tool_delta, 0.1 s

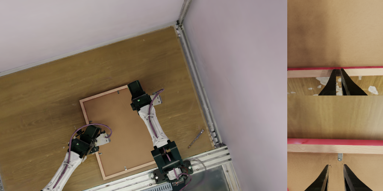R -10 1182 56, -2 100 3, 31 4 -95, 13. L -261 1199 -137, -1 100 -1, 33 0 -95, 0. Camera 1233, 0 100 8, 100 0 0

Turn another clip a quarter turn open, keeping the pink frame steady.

R500502506498500499513 L496504515496497500500
